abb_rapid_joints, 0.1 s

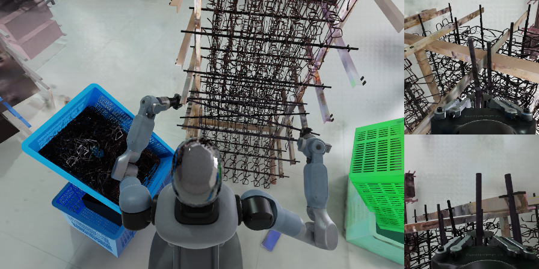R joints -74 34 68 110 145 15 64, 494 -596 717, 76 -27 -59, -56 20 -81, 13. L joints 9 -66 -7 -81 -148 11 -63, 713 60 726, 60 -62 -50, 50 -19 84, 13. Camera -199 -2 1676, 57 -2 -82, 0 -100 2
T_ROB_R: MoveAbsJ [-73.6,34.0,67.8,109.8,145.0,15.4,63.9], vmax, fine, tool0;
T_ROB_R: g_MoveTo 13.0;
T_ROB_L: MoveAbsJ [8.7,-66.4,-6.7,-81.1,-147.7,10.7,-63.0], vmax, fine, tool0;
T_ROB_L: g_MoveTo 13.0;

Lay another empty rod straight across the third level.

T_ROB_R: MoveAbsJ [-75.7,39.3,71.2,114.8,141.8,13.7,57.9], vmax, fine, tool0;
T_ROB_R: g_MoveTo 0.0;
T_ROB_L: MoveAbsJ [14.9,-64.8,-10.9,-88.0,-145.5,12.7,-56.2], vmax, fine, tool0;
T_ROB_L: g_MoveTo 0.0;
